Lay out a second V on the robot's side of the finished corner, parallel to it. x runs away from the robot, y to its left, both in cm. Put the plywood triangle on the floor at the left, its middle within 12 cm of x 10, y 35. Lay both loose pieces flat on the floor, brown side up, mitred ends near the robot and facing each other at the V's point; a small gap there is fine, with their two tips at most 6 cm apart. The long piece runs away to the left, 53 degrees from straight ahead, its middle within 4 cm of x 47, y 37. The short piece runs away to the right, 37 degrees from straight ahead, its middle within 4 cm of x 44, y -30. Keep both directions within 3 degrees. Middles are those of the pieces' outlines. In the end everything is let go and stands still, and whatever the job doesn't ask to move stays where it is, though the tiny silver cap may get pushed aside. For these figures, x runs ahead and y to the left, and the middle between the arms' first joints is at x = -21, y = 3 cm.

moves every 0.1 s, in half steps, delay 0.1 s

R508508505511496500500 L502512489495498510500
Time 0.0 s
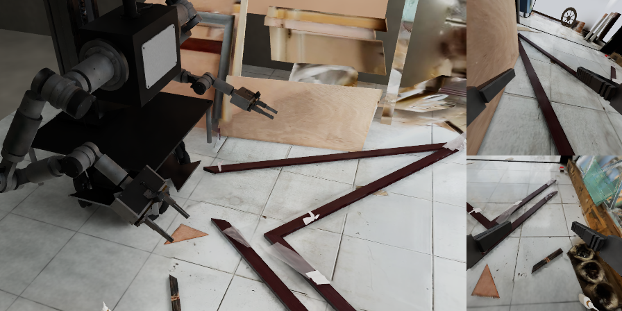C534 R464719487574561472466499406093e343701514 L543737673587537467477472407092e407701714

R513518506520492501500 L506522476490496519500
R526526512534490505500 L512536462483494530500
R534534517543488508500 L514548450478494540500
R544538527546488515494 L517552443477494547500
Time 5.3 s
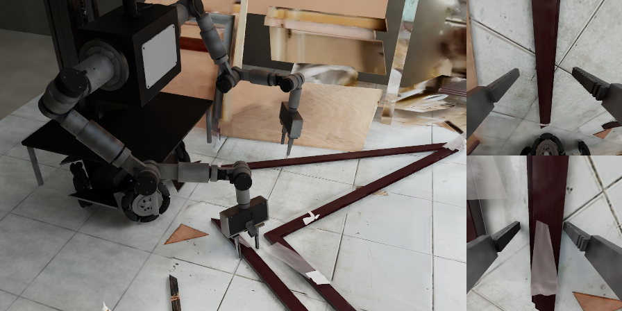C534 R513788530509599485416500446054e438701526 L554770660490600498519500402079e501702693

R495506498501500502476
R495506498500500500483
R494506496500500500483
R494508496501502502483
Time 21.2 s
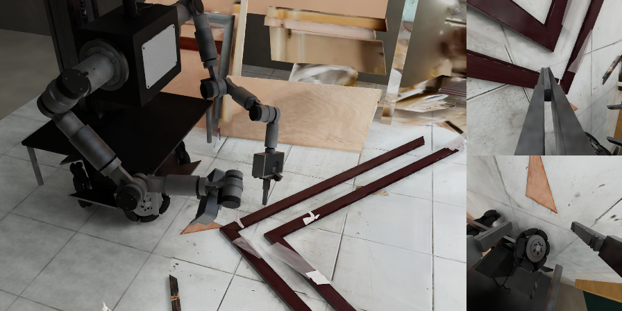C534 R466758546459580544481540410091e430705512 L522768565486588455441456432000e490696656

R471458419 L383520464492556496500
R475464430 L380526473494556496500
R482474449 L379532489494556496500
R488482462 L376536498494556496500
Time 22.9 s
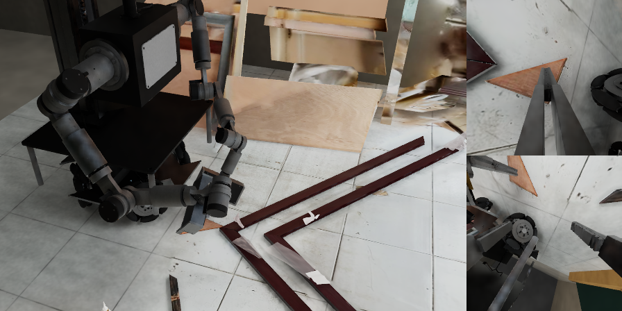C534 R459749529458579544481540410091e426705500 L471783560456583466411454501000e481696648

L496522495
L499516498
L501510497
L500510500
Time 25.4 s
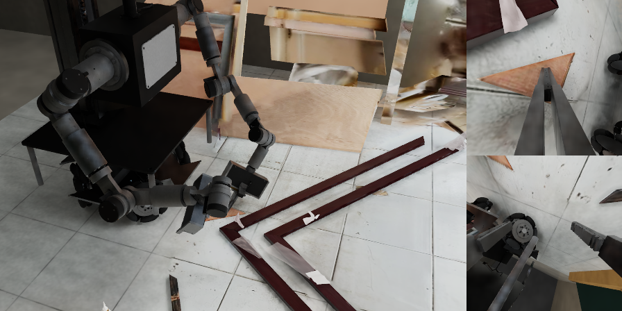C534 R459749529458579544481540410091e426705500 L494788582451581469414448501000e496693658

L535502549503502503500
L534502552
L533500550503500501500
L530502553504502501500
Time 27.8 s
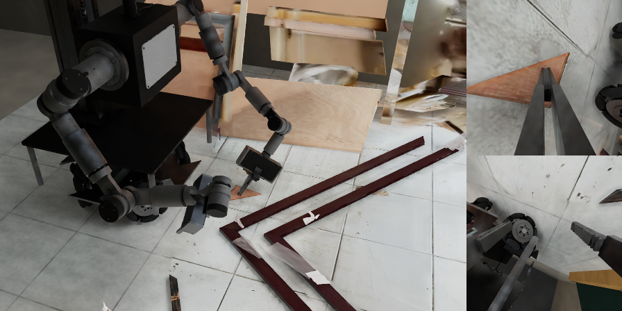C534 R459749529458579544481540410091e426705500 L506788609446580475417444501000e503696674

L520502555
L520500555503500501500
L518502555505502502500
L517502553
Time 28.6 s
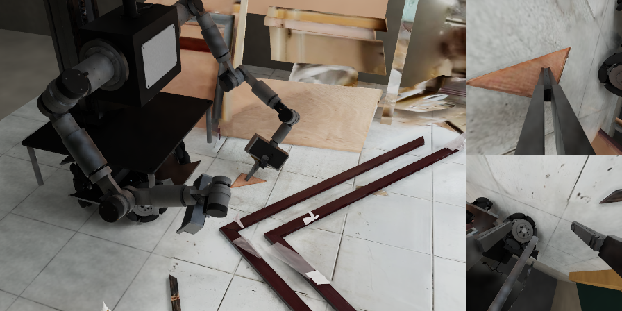C534 R459749529458579544481540410091e426705500 L514788632443580479418442501000e507696685

L513502555
L515500554503502501500
L512500557
L512500555503502501500
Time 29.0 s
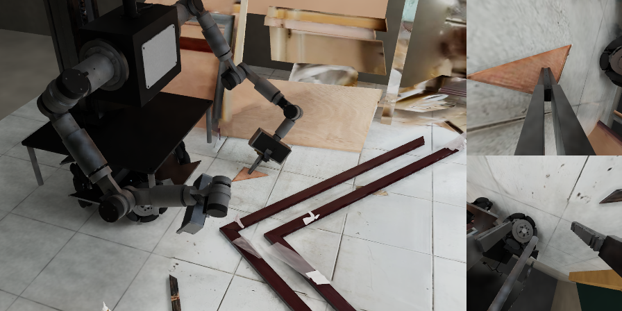C534 R459749529458579544481540410091e426705500 L517788644442579481419441501000e508696691

L512502555
L514488544503500501500
L512476534
L516458515501502502514
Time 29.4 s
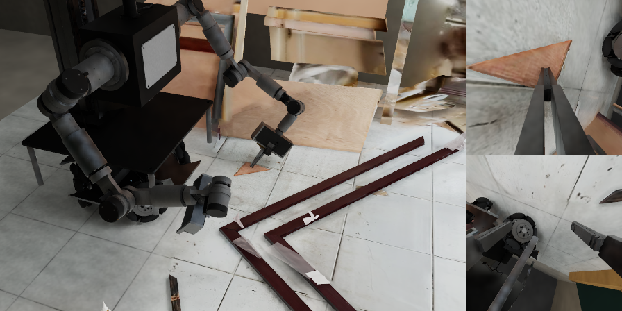C534 R459749529458579544481540410091e426705500 L519786655441579483420440500000e510694696

L520442501500502500510
L532432499500500500540
L539432507500500500540
L536444504499500498540
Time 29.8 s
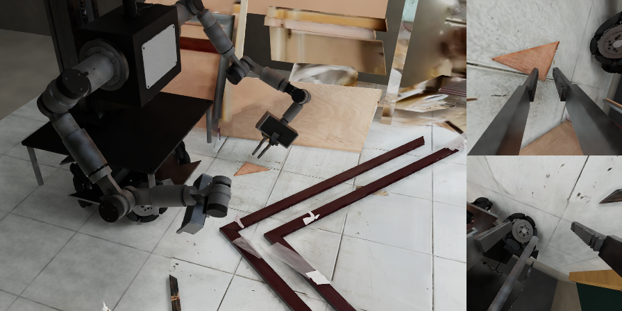C534 R459749529458579544481540410091e426705500 L525772656440578484420439500035e513692699

L527460503500500500540
L513480502500500500540
L504494499500500500531
L500500500500500500518
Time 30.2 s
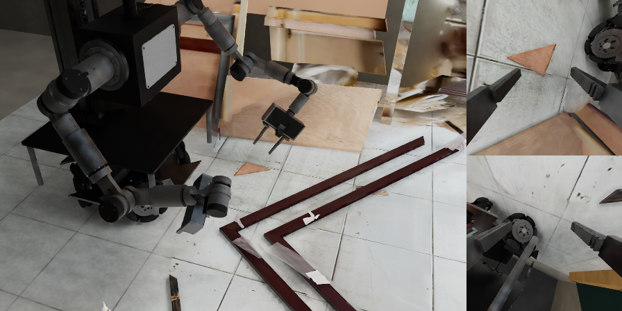C534 R459749529458579544481540410091e426705500 L529767656441579484420440500090e516688699

L499500498500500500505
hold
hold
hold
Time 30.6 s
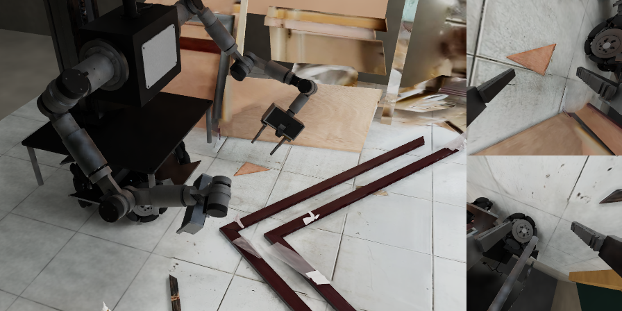C534 R459749529458579544481540410091e426705500 L529767656441579484420440500092e516688699

hold
hold
hold
hold
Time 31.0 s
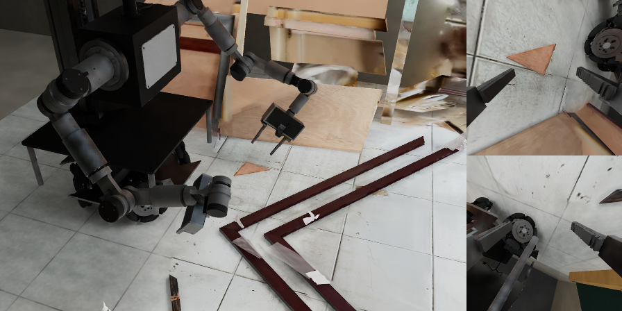C534 R459749529458579544481540410091e426705500 L529767656441579484420440500092e516688699

hold
hold
hold
hold
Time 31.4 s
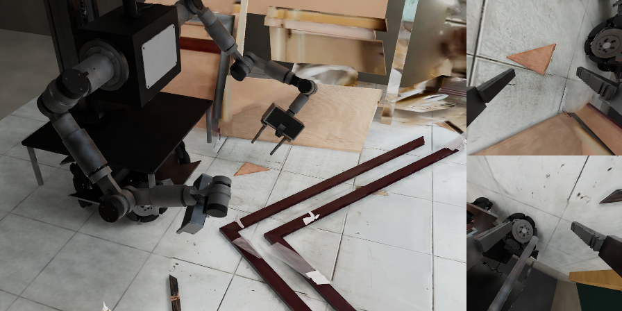C534 R459749529458579544481540410091e426705500 L529767656441579484420440500092e516688699

hold
hold
hold
hold
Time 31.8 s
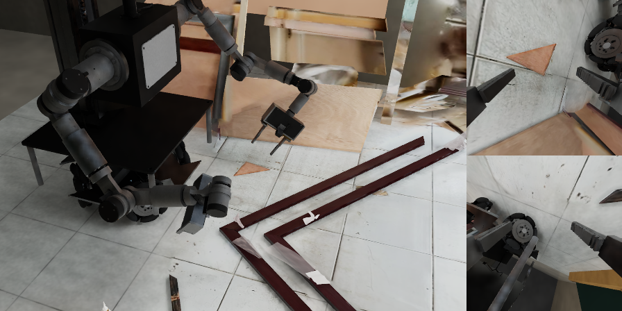C534 R459749529458579544481540410091e426705500 L529767656441579484420440500092e516688699

done
